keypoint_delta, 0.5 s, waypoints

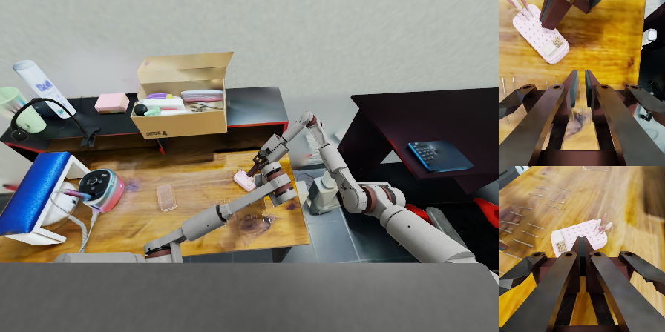R 10 722 470, -63 71 -31, -44 -1 90, 0. L 66 700 381, 3 94 33, 99 -7 10, 11. Base. Head 0 55. Camera 765, 1 82 58, 100 -1 0

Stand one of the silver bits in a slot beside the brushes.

R500502498501501500501501500 L527503519491515438500512436 B500500500 E500499
